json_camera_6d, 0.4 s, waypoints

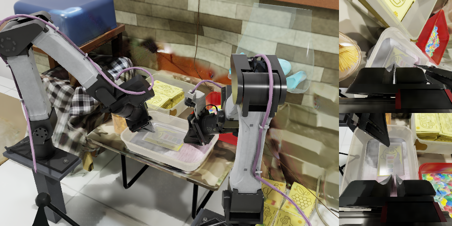R 55 77 1133, -77 12 62, 49 -51 71, 13. L -57 48 1159, 41 22 88, 85 -44 -29, 0. Camera 721, 1 -83 -55
{"right": {"position": [0.055, 0.077, 1.133], "rotation": [-0.404, -0.850, -0.338, 0.488, -0.513, 0.706], "gripper": 0.013}, "left": {"position": [-0.057, 0.048, 1.159], "rotation": [-0.321, -0.872, 0.370, 0.854, -0.436, -0.286], "gripper": 0.000}}

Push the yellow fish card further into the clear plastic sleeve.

{"right": {"position": [0.050, 0.091, 1.135], "rotation": [-0.401, -0.872, -0.282, 0.487, -0.464, 0.740], "gripper": 0.012}, "left": {"position": [-0.058, 0.053, 1.160], "rotation": [-0.309, -0.876, 0.372, 0.865, -0.421, -0.274], "gripper": 0.000}}
